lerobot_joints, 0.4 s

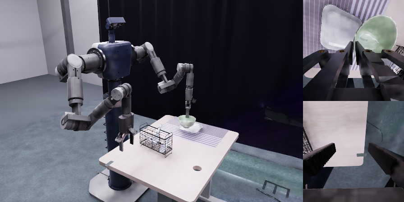R joints -58 64 89 -102 33 135 12, 452 -416 114, -5 1 -100, -4 -100 -1, 75. L joints -127 -98 126 -92 -25 113 -67, 543 149 119, 8 -21 -97, 32 -92 23, 6. Camera 1173 -1250 781, -52 78 -34, 83 56 0
{"right_j1.pos": -57.5, "right_j2.pos": 63.7, "right_j3.pos": 88.7, "right_j4.pos": -102.2, "right_j5.pos": 33.3, "right_j6.pos": 135.2, "right_j7.pos": 12.4, "right_grip.pos": 100, "left_j1.pos": -127.4, "left_j2.pos": -98.2, "left_j3.pos": 126.1, "left_j4.pos": -91.9, "left_j5.pos": -25.0, "left_j6.pos": 113.5, "left_j7.pos": -67.5, "left_grip.pos": 8}

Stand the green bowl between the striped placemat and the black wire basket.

{"right_j1.pos": -57.8, "right_j2.pos": 63.4, "right_j3.pos": 89.0, "right_j4.pos": -102.4, "right_j5.pos": 33.5, "right_j6.pos": 135.3, "right_j7.pos": 12.3, "right_grip.pos": 100, "left_j1.pos": -135.1, "left_j2.pos": -103.0, "left_j3.pos": 147.6, "left_j4.pos": -74.3, "left_j5.pos": -33.9, "left_j6.pos": 95.4, "left_j7.pos": -83.3, "left_grip.pos": 0}
